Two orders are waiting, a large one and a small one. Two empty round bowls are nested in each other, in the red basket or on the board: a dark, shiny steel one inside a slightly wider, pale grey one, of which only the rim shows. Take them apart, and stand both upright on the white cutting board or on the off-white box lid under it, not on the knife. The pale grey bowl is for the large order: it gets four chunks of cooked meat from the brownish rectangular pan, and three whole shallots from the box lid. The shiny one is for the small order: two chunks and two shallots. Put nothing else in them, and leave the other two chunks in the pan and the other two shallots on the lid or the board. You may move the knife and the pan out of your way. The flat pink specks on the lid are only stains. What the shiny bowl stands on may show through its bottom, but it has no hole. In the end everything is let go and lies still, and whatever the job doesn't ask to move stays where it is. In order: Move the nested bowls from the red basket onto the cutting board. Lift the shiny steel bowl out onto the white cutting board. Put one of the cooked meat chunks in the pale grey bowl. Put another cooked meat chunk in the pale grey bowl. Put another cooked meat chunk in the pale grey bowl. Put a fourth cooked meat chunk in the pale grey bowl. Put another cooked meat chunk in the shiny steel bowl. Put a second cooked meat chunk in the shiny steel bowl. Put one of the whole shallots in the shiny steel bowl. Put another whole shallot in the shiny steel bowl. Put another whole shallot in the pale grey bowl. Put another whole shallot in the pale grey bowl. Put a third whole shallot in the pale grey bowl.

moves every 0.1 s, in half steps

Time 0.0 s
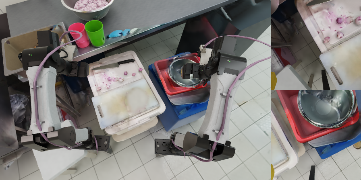C563 R571639344504587549600499494094 L433641349503590544600500495095

R498518508497494493460
R496538518495486486460
R493580537488470471470
R489608557488456456489
R488628575486446445494
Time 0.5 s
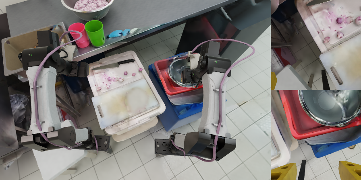C563 R567654347507591540599488511045 L433641349503590544600500495095

R494634587488442440500
R500630597491440436500
R501628599495440435500
R503610593498444440500
R502596585499448444500
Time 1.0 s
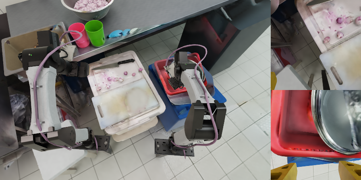C563 R564686359523592532577463551044 L433641349503590544600500495095

R504560571502460457500
R503538556504470466500
R506512536507484479500
R505502522506490485500
R504500509504496491500
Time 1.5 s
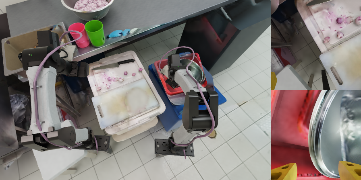C563 R565693367532587537562451561044 L433641349503590544600500495095

R501500504501498494500
hold
hold
hold
hold
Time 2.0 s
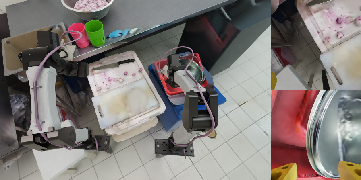C563 R565693368533586538561450561044 L433641349503590544600500495095

hold
R500504498
R500504498
hold
hold
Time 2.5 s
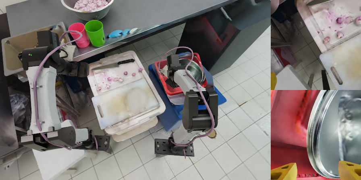C563 R565693367533586538560450562044 L433641349503590544600500495095

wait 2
R504514507
R509530513
R516546520
R521552524
R525544526
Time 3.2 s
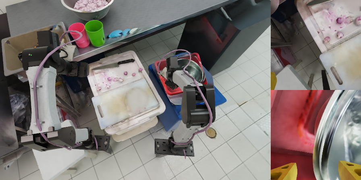C563 R566701369534587536559451564044 L433641349503590544600500495095

R524534528
R518526527506500501500
R514524526505500503500
R510516517
R510508511
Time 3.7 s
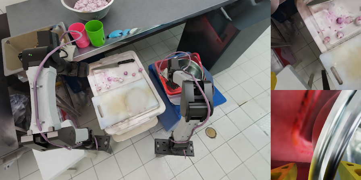C563 R569707373535586537559449563044 L433641349503590544600500495095

R506500508
R503500505
R502502500501500504493
R499504498501500504493
R499504496501500504486
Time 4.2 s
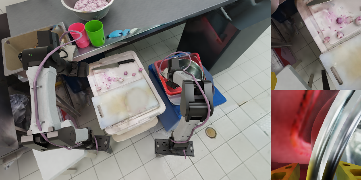C563 R569707373534586538559449563035 L433641349503590544600500495095

R499502498501500502486
R500498500501500502486
R500498498500500502486
R499500496499500504487
R499500494499502504490
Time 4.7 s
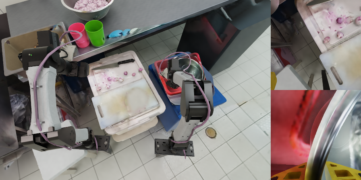C563 R569707374534586539559448562014 L433641349503590544600500495095

R501500494500502502491
R501500494498502501495
R501500494498502501495
R501500494498502501495
R501500494
R501500494
R501500494
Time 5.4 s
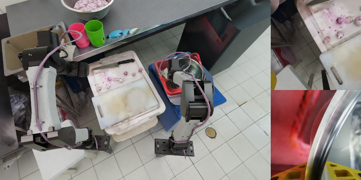C563 R569707374534586539559449562014 L433641349503590544600500495095

R501500496
hold
hold
R497484497
R495468497
R491440496500498500490
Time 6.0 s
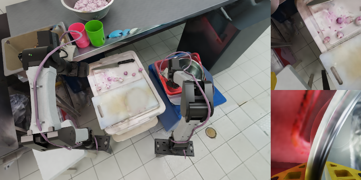C563 R569706372533587536561451563014 L433641349503590544600500495095

R485416501
R480382508507492497490
R477354517511490496490
R461338517515488495490
R451328517520486492490
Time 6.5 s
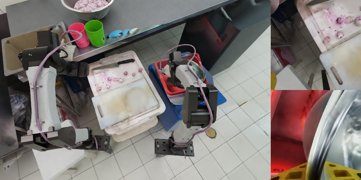C563 R565691367529591529560459568013 L433641349503590544600500495095

R440346502524474493490
R437372481524462493490
R425410453522446495490
R412438438520432494490
R399460433520424494490
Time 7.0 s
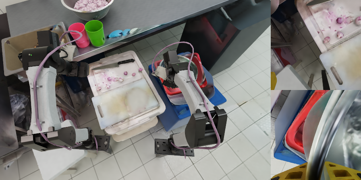C563 R551676353518591537541458581012 L433641349503590544600500495095

R391464441521422497490
R389462455525424500490
R388458463526426502490
R385462464526426504490
R385464466526426504490
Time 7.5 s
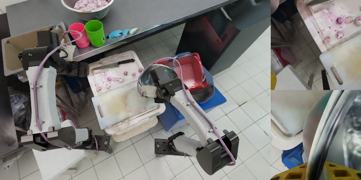C563 R531676334498592540499460592012 L433641349503590544600500495095

R384464470525426506490
R381462474526426510490
R376460479526428512490
R371460482525426514490
R372460492525422516490
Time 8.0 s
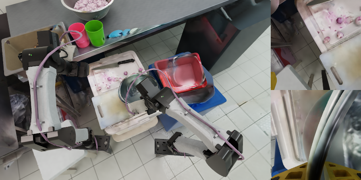C563 R514677321481593532458462583012 L433641349503590544600500495095

R374458503524416520490
R363462506524426522490
R349458503527436525490
R337458500528442529490
R337462502525448533490
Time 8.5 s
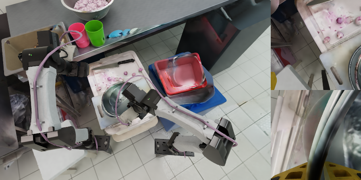C563 R498680314471593521429465561012 L433641349503590544600500495095

R364464511523458532490
R386464514522466530490
R412462516518476527490
R426460517517482525490
R434458517517486525490
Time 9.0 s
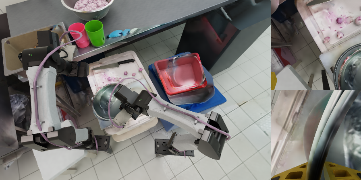C563 R490681314466592519424461552012 L433641349503590544600500495095

R436458518517486525490
R439458516517488525490
R439458516517488525490
R442460517515490524490
R450460521515494524490
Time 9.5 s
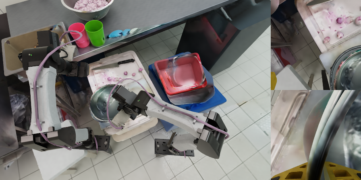C563 R487680313463591518422459547012 L433641349503590544600500495095

R459462525513498522490
R470472522512500517490
R480480516507500512490
R489488510504502507490
R495492505
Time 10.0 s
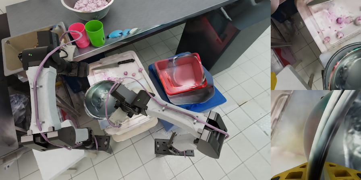C563 R482677315456587521425451544012 L433641349503590544600500495095

R499496504
R500496502
hold
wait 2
R502512500503502505490
R500526500506500510490
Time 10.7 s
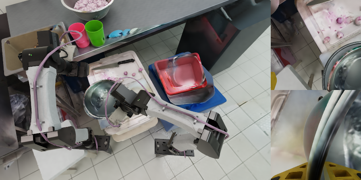C563 R481677316454586523426449544012 L433641349503590544600500495095

R501548496510500517490
R504566493512500519490
R501562494511500515490
R494544501509500513490
R486524505507500512490
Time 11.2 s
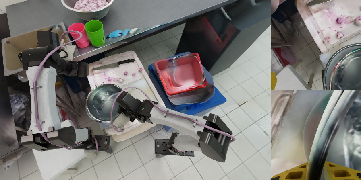C563 R482687315448581526430442541012 L433641349503590544600500495095

R491526504506502508490
R498524501
R502522499
R504520499500500498540
R504522499500500498540
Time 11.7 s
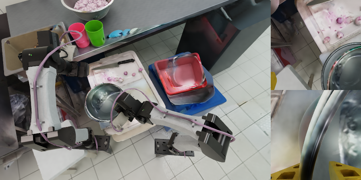C563 R479686316443576529434436539037 L433641349503590544600500495095

R512528495499500496536
R524540487495500486510
R528544484492500484505
R526540486492500484500
R522534487493500486500
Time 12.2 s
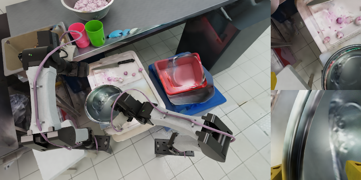C563 R480687316442576530435435539060 L433641349503590544600500495095

R519526490495500488500
R512520493496500491500
R505510497
R502506499
hold
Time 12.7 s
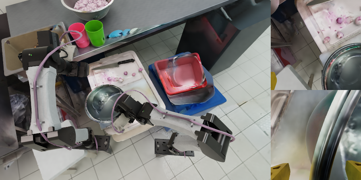C563 R482690315446579528432439540060 L433641349503590544600500495095

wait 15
R507482496
R519468490
R542438479
R560408473
R576414481497516503500
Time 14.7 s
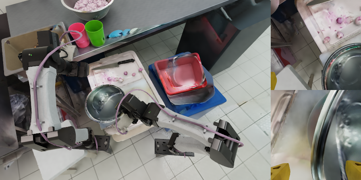C563 R487681312444578529433437539060 L433641349503590544600500495095

R587440488490530500500
R615480501479556495500
R634498509471574493500
R648498517470588495500
R652498518470592497500
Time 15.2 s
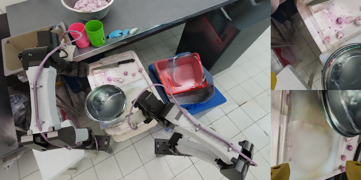C563 R508675314457581540453442566060 L433641349503590544600500495095

R653498514467594498500 L502516492494502501460
R650496511469592501500 L504532484487502501460
R646492508469590501500 L508570465473504502460
R643492503471588501500 L512600447460508505468
R636492499470586503500 L518620434452510505478
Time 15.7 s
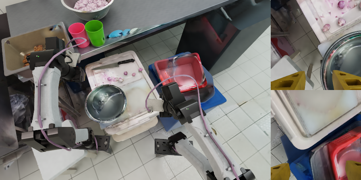C563 R538673320486588546505454589060 L434653344503596529600499493027

R630492496470582505500 L519624428447512506493
R626494497470580507500 L514608433453510507500
R622494498471578510500 L510592441459510507500
R617492499473578508500 L506566456470506505500
R615488503477578509500 L503550470476504505500
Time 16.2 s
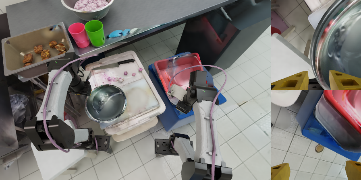C563 R566672323507595530556471578060 L437672333502600503599498488023

R602486502480570508500 L502528484487504503500
R593486499483564504500 L501516488491502502500
R565490495485548503500 L500508490493502503500
R545492490489538502500 L500506490494502501500
R522494485491524502500 L501506488494502501500
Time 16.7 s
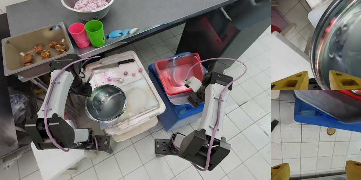C563 R581671326514597518580479557060 L437674333501600501599499487023

R510492484496516501500 L501506488492502500500
R503494486496510501500 L503506488494500501500
R501494486498506501500 L502504490494500501500
R501494488498506501500 L502502490
R501494488 L499502494
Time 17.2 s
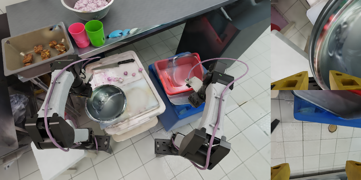C563 R582670326514598516582480554060 L437675332501600498599499486023

R502494490 L499500496
R501496494
R501498496
hold
hold
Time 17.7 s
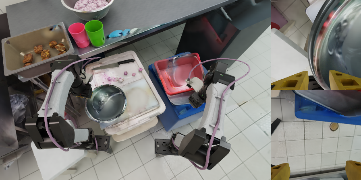C563 R582670325514598515583481553060 L437675331501600497599499486023

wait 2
L500510502
L500520502
L500530502
L501532506
L500530510
L499528512508500500500
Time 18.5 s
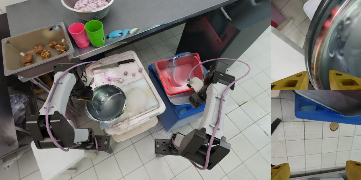C563 R582670324514598515583481553060 L437681330501600494599498486023

L499518512508500500500
L499508512508500500500
L501498515508500500500
L500498510506500499500
L499498506504500501477
